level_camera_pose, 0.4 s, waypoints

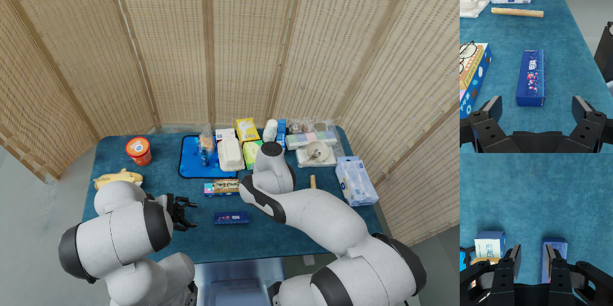R 154 1028 468, 1 100 0, 8 0 -100, 28. L -118 1103 387, 85 52 7, 8 0 -100, 76. Camera 1225, 2 84 54, 100 -3 0
R538757367501600500508500400028 L471776347585552507508500400076

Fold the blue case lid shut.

R538757367501600500508500400027 L471774346584553507508500400076
